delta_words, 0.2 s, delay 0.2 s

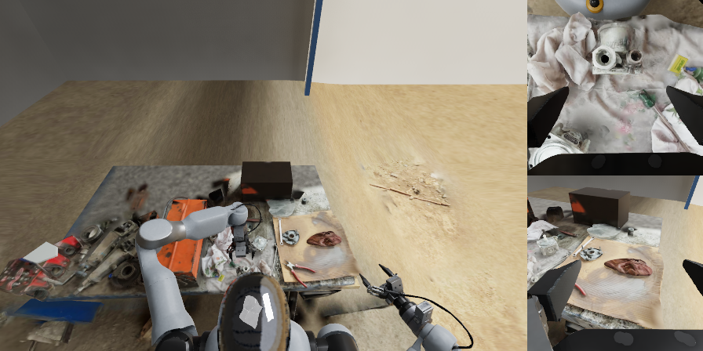R 433 950 399, -37 26 89, 92 -3 39, 98. L -111 1117 514, 2 95 -30, -100 0 -8, 98. Camera 1244, 0 71 71, 100 0 0

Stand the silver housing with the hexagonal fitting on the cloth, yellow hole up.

L right 1 down 25 near 10 tipnear 1
